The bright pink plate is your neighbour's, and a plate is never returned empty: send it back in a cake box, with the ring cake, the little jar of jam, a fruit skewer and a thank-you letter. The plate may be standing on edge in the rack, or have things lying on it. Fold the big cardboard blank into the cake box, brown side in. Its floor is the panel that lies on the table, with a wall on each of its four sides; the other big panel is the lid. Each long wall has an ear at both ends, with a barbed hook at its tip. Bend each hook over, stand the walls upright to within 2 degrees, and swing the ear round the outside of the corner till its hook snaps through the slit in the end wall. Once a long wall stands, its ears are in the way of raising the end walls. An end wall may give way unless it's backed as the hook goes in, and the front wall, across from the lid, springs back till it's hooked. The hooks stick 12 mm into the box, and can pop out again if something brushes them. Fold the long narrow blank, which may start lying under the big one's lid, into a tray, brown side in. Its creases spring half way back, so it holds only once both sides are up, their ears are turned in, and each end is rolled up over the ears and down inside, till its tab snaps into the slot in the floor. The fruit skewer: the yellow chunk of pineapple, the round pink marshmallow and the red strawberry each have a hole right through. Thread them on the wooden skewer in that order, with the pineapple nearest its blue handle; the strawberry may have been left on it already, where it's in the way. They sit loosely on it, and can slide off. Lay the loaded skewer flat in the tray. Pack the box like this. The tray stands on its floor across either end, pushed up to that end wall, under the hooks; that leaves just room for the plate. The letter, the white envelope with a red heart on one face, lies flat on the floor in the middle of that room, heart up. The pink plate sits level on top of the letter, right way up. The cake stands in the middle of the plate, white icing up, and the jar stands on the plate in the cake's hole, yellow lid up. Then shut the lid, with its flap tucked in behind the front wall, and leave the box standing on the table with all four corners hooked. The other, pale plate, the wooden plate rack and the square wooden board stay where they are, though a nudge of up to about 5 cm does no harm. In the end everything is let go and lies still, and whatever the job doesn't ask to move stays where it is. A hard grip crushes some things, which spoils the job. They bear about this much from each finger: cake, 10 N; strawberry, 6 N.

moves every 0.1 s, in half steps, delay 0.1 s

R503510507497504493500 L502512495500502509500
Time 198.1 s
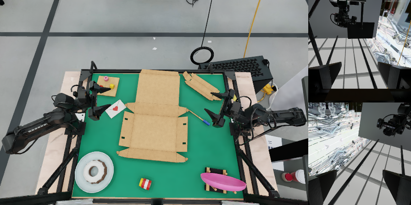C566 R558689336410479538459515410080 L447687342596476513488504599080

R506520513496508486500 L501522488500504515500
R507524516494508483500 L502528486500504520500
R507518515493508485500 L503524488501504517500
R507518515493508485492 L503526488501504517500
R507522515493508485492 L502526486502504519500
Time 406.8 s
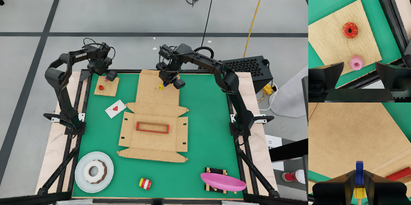C566 R513727378468591473563499422011 L419748404500600500414500551069

L500510500498500501468
L500504500498500501468
L502500499500500500479
hold
hold
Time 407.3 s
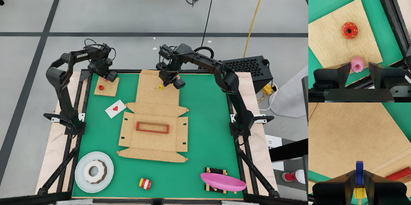C566 R513727378468591473563499422011 L419749404499600500414499551037

hold
hold
L498500501500500500484
L499502498500500500484
L500502500500500500491
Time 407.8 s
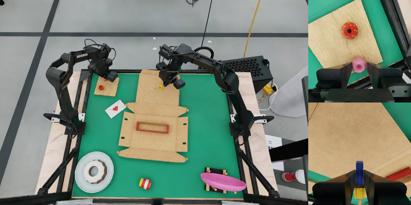C566 R513727378468591473563499422011 L419749404499600500414499551028

L500500500500500500494
L500500500500500500494
L500500500500500500494
L500500500500500500504
hold
L505470498503502497500
L510440493505502496500
L536432477516506486500
L559440456522510481500
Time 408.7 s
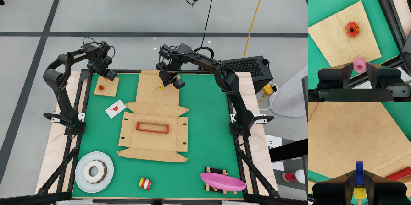C566 R513727378468591473563499422011 L421740401502600504415500552028

L552462464519508483500
L532478479512504488500
L519488485508502492500
L522488481508504494500
L523488483508504494500
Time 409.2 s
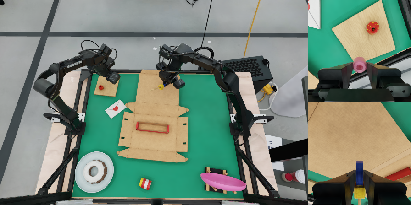C566 R513727378468591473563499422011 L430734395514598516418502557028

L521488484508502494500
L522486486508502492500
L520488487506502493500
L519490485506504495500
L521490484506502495500
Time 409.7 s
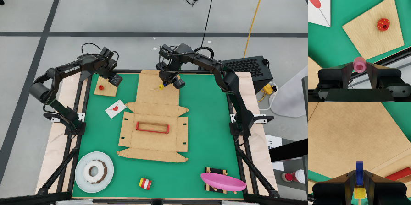C566 R513727378468591473563499422011 L436731391520596521419503559028

L523488483508502492500
L521486484508502492500
L521486484508504494500
L521488484508504494500
L521488484508504494500
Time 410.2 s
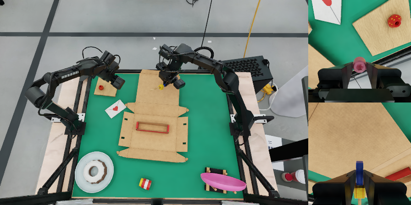C566 R513727378468591473563499422011 L442728387526593527421504562028

L519490485506502495500
L520488487506502495500
L519488485508502492500
L521488484508502492500
L521488484508504492500
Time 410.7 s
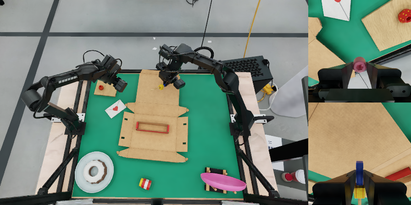C566 R513727378468591473563499422011 L447725383532589532423505564028

L521486484508504494500
L521488484508502494500
L523488483508502494500
L520488487506502493500
L519488485506502493500
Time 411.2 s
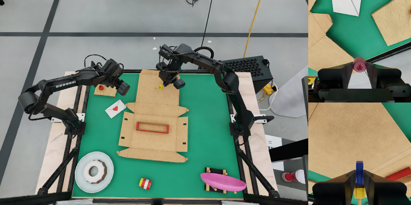C566 R513727378468591473563499422011 L452722379537585537425504566028

L519488485508502494500
L523486483508504494500
L521488484508504494500
L521486484508502492500
L521488484508502492500
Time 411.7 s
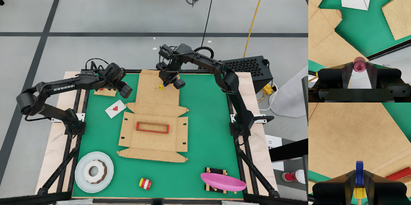C566 R513727378468591473563499422011 L458719375543580541427504568028

L521486484508502492500
L520488487508502494500
L520488487506504495500
L521486484506504495500
L521488484508502494500
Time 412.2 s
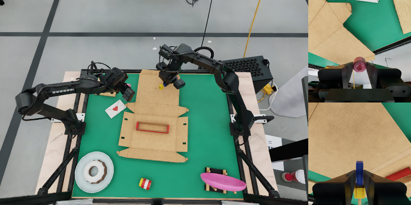C566 R513727378468591473563499422011 L463716371548576544429504571028

L521486484508502492500
L519488485508502492500
L521486484508502492500
L521488484508502494500
L518488487506502495500
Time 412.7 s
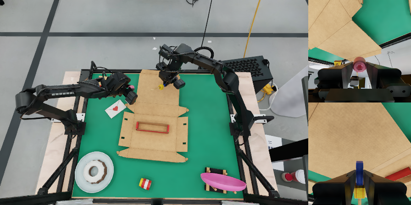C566 R513727378468591473563499422011 L468713367554569548431503572028

L519488485506504495500
L522488486508504492500
L521488484508502492500
L521488484508502494500
L521488484508502494500
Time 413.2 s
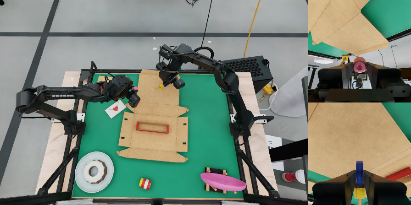C566 R513727378468591473563499422011 L474710363559563551433502574028

L524486485508504494500
L522488486508502492500
L520490487506502493500
L519492489506502495500
L518494492505502496500
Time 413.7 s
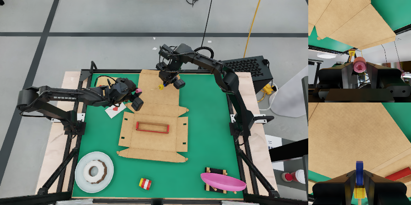C566 R513727378468591473563499422011 L479707360563556553435501576028

L517494494505502496500
L515496493505502496500
L513494494505502496500
L513496494
L511498495504500498500
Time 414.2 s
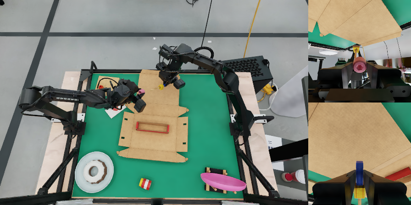C566 R513727378468591473563499422011 L483706358566552554436501577028

L512496497504500498500
L510498498504502498500
L507498497
L507502501
L508504503
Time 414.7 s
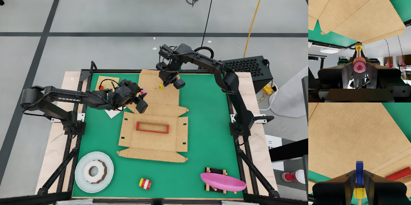C566 R513727378468591473563499422011 L485706357567550554437500578028

L507502506
L506504504501500497500
L506504504
L506504504
L507504506
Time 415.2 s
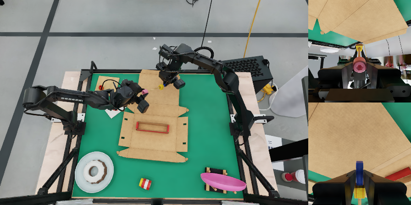C566 R513727378468591473563499422011 L487707359568550555437500578028

L507504506
L506504504
L503502501
hold
hold
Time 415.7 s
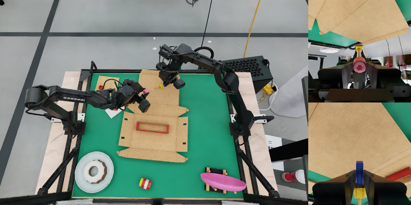C566 R513727378468591473563499422011 L488708359568550555437500578028

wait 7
L502502504
L504504505
L507504506
L508506503
L508504503
L506504504
L506502504
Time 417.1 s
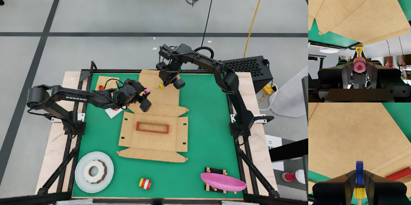C566 R513727378468591473563499422011 L489709361568550555437500578028

L506504504
L506504504
L506504504
L506504504
L506504504
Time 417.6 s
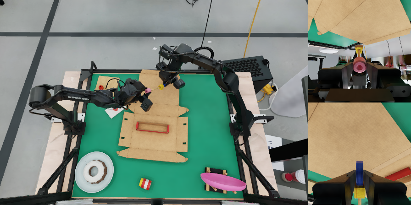C566 R513727378468591473563499422011 L491710362567550555437500578028

L507504506
L506504504
L506504504
L506506504
L508504503
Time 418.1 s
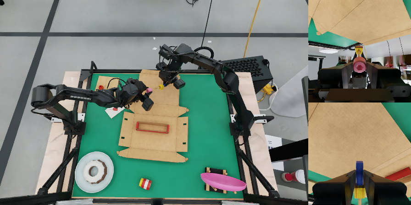C566 R513727378468591473563499422011 L492711363567550555437500578028

L506504504
L507502506
L507504506
L506504504
L505504502
